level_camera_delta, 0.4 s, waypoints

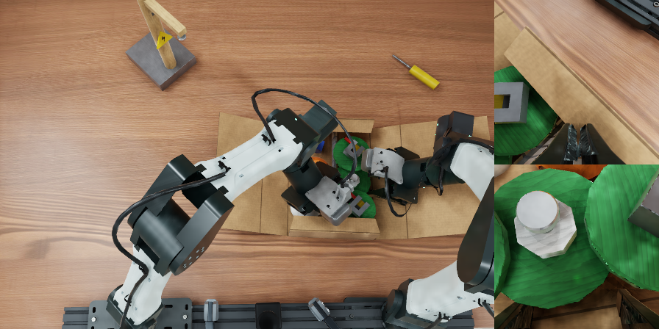R 226 872 253, -59 80 12, 17 -2 98, 58. L 120 816 171, 48 71 -51, -74 1 -67, 0. Camera 890, -4 95 32, 100 5 0

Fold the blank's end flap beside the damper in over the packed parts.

R508507497496502495499 L499487494498501501500
